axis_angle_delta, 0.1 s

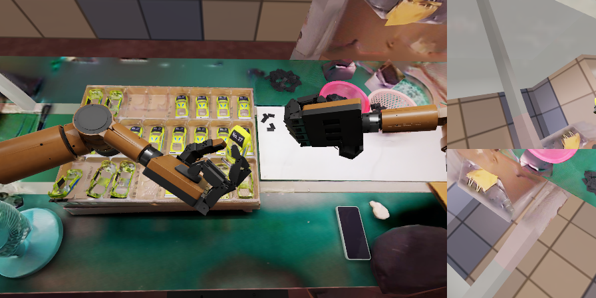R 538 -251 253, 86 -34 -38, -38 -92 -3, 73, tips -96 -70 152, -119 -144 154, -95 -164 153, -37 -90 44, -19 -109 35. L 388 7 316, 73 -66 16, -67 -65 37, 28, tips -93 76 146, -107 125 140, -63 119 142, -37 90 43, -19 109 35. Camera 180 44 776, 41 -4 -91, -3 -100 3

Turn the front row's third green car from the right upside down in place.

right position: -0.5 1.0 -0.5; rotation: 0.53 0.84 -0.13 3.6; gripper: 7.2; thumb: 0.1 0.0 0.0; index: 0.0 0.0 0.0; middle: 0.0 0.0 0.0; ring: 0.0 0.0 0.0; little: 0.0 0.0 0.0
left position: 0.0 0.0 0.0; rotation: -0.71 -0.70 0.10 0.2; gripper: 2.6; thumb: 0.0 0.0 0.0; index: 0.0 0.0 0.0; middle: 0.0 0.0 0.0; ring: 0.0 0.0 0.0; little: 0.0 0.0 0.0
